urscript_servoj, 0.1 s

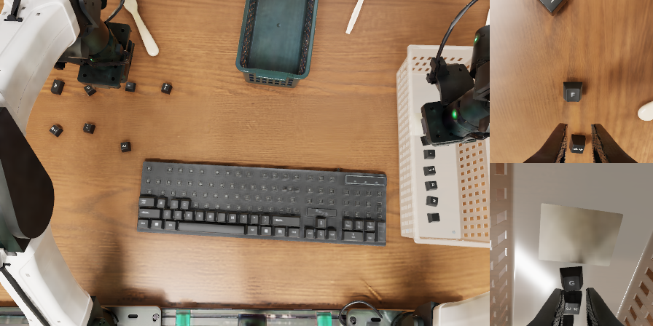R joints -10 108 68 -47 0 -19, 332 -317 45, 4 -2 -100, 14 -99 2, 16. L joints -3 124 99 -60 0 -84, 433 236 67, 7 1 -100, 99 -13 7, 18. Camera 133 3 719, 21 2 -98, 1 -100 -2
servoj([-0.1784, 1.8774, 1.1882, -0.8272, 0.0073, -0.3281]) # right
rq_move(210) # right
servoj([-0.0548, 2.1696, 1.7231, -1.0392, -0.0005, -1.4726]) # left
rq_move(204) # left

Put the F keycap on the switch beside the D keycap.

rq_move(208) # right
servoj([-0.0340, 2.2540, 1.7741, -1.0405, 0.0096, -1.4192]) # left
rq_move(207) # left
